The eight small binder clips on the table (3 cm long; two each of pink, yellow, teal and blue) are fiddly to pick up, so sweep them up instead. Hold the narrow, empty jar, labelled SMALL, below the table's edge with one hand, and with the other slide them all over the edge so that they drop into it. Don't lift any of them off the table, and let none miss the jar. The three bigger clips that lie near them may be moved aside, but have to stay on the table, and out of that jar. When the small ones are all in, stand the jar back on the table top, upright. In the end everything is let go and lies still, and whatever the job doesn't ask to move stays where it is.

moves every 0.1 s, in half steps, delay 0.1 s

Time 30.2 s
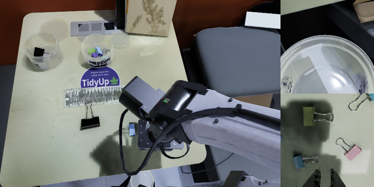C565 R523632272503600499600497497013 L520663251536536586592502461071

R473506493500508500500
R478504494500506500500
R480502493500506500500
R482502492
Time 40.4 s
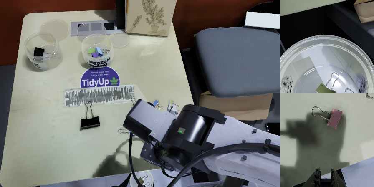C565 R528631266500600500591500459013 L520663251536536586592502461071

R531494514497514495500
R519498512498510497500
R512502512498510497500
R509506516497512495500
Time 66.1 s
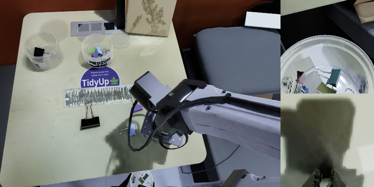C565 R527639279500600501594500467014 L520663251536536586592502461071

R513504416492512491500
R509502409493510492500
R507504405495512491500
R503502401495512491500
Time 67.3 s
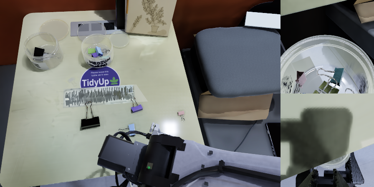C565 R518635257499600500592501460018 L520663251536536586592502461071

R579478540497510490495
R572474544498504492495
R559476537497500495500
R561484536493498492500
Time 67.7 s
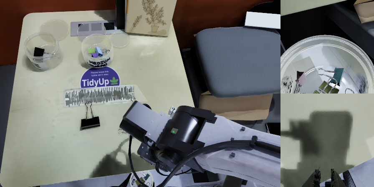C565 R526633265500600500588500452014 L520663251536536586592502461071

R563492540492496491500
R557496529489496490500
R548498535494494494500
R541498546498496497500
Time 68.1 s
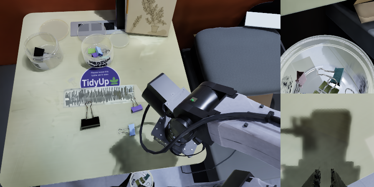C565 R534632274502600499586498448014 L520663251536536586592502461071

R536494553501498502500
R536496558501498502500
R532498555
R530500552500496500500
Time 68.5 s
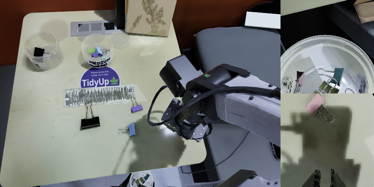C565 R541631284502600498584497445014 L520663251536536586592502461071

R517500534
R510502529503496501500
R506502526
R507504528
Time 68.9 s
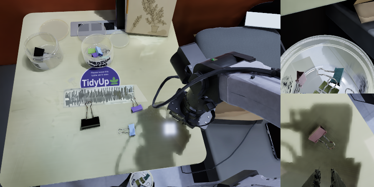C565 R544632290502600498584497446014 L520663251536536586592502461071

R504504527501500502500
R504502523
R502502520
R501502518501500502500
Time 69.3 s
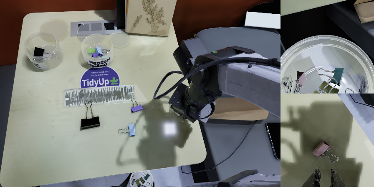C565 R545633294502600498584497445014 L520663251536536586592502461071

R503502517
R502502515
R501500509
R499500505
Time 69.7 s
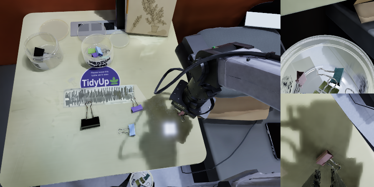C565 R546633296502600498584497445014 L520663251536536586592502461071

hold
hold
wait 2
R508502514500502500500
R517506529
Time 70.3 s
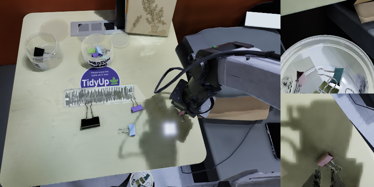C565 R546633297502600498584498445014 L520663251536536586592502461071

R524516537500504500500
R522524534
R509534504497496499500
R498540480495492499500
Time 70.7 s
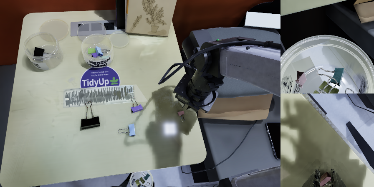C565 R549636302502600497582497443014 L520663251536536586592502461071

R491522477500494500500
R490506476505496501500
R484502468
R480500461
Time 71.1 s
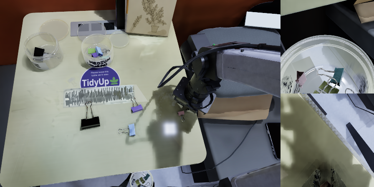C565 R548639301502600498584498445014 L520663251536536586592502461071

R471498447
R470500437
R463500424
R460502417501508502500
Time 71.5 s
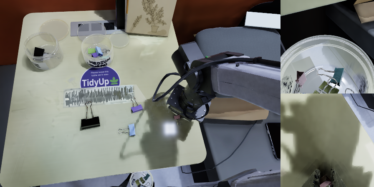C565 R543639293501600500586499449014 L520663251536536586592502461071

R467502408496510498500
R476504403493512495500
R491504417492512493500
R491504413492512493500
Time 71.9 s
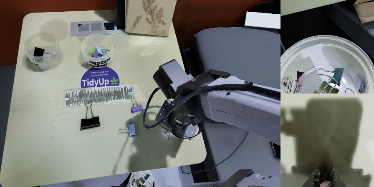C565 R535639282501600500587499450014 L520663251536536586592502461071

R489504409492512493500
R481504400494510494500
R484504401493514492500
R475496410495516496500
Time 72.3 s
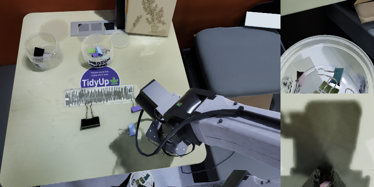C565 R528639271501600500587499452014 L520663251536536586592502461071

R467488420499516498500
R482488441499516498500
R490498443498518492500
R496506442495518487500
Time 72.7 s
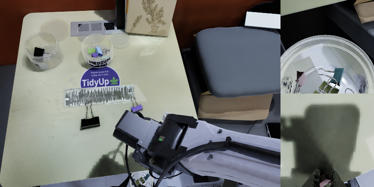C565 R522638262500600500587500451014 L520663251536536586592502461071

R483508443497512490500
R475506454500512496500
R490486471500514500505
R507470480501512502505
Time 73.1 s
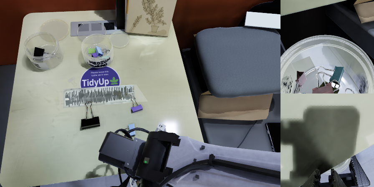C565 R517639254502600499586498449015 L520663251536536586592502461071

R519454501500498500500
R529440513499484498500
R538430526500470496540
R551426532499460491540
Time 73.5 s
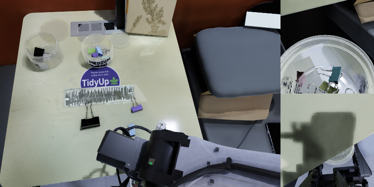C565 R516631258498600501587502451038 L520663251536536586592502461071

R565418543498450489540
R575412553498446489536
R579426556495446487526
R578442547490444483509
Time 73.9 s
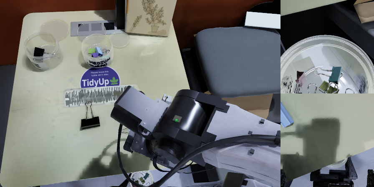C565 R523618270497600502594503466093 L520663251536536586592502461071

R569462534486448480500
R560468535488450484500
R552470534491454489500
R546468536493460492500
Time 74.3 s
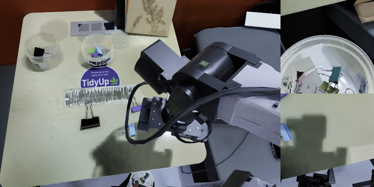C565 R529613279501600500599499483093 L520663251536536586592502461071

R538472529494464494500
R527484510494472494500
R524490505494476494500
R523490503494478494500
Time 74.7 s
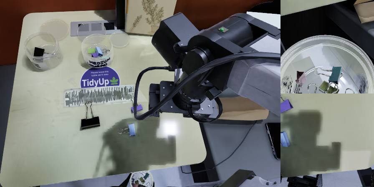C565 R533609286501600500600499498093 L520663251536536586592502461071

R521488508495480496500
R518488508497482495500
R517490502495484496500
R517492502495486496500
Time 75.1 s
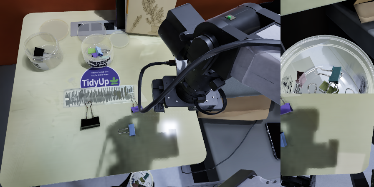C565 R535607289500600501600500505093 L520663251536536586592502461071

R517492502495488496500
R514494501495488496500
R512494497495490496500
R510496494495492496500
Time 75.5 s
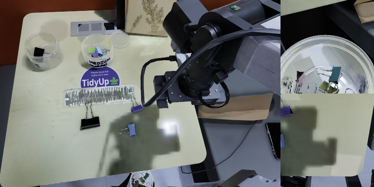C565 R536606292500600501599500511093 L520663251536536586592502461071

R510498489495496496500
R509498488495498496500
R508498486495498496500
R508498486495500496500
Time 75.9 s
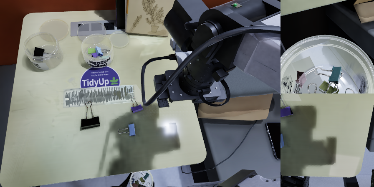C565 R536606292500600501599500513093 L520663251536536586592502461071

R509498488495500496500
R507498489
R507498492
R504498495
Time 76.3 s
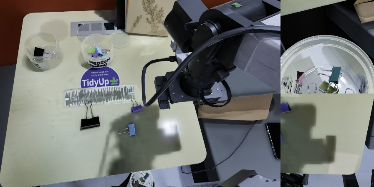C565 R537606291501600499599499513093 L520663251536536586592502461071

hold
hold
hold
hold
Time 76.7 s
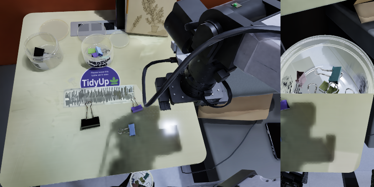C565 R537606290502600498599499513093 L520663251536536586592502461071

L521490481499500494500
L542482461498502489500
L539480463498502489500
L532476451498500489500
L507478449
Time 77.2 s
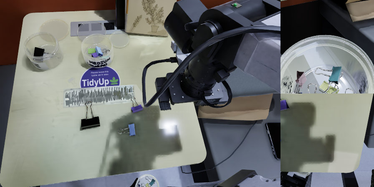C565 R537606290502600499599498513093 L525662246539537584591498459071

L497460455
L492436467503496501500
L468418498506492506500
L457414514509494511500
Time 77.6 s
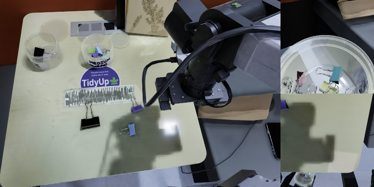C565 R537606290502600499599498513093 L527657238541538583591494458071

L456414519512496512500
L462416515512498512500
L488404507507496505500
L504392502504494500500
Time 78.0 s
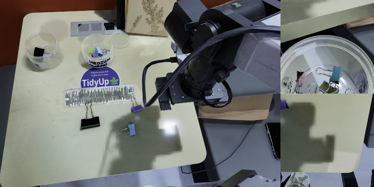C565 R537606290502600499599498513093 L524644239538538584592496460071

L485384522507490505500
L462384546509488511500
L446412573509490511500
L445442592510490508500
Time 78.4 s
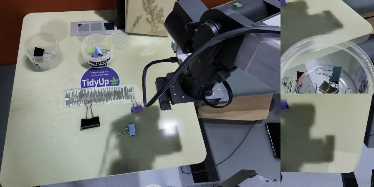C565 R537606290502600499599498513093 L523626243536537586593491465071

L457470585510494508500
L479480575507500505500
L490480571503504498500
L491480572502504496500
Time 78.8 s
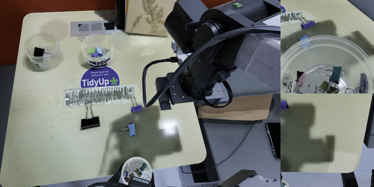C565 R537606290502600499599498513093 L512625258527536589596500471071

L494488573501506497500
L499496570500508500500
L497502571500510500500
L513496546499514498500
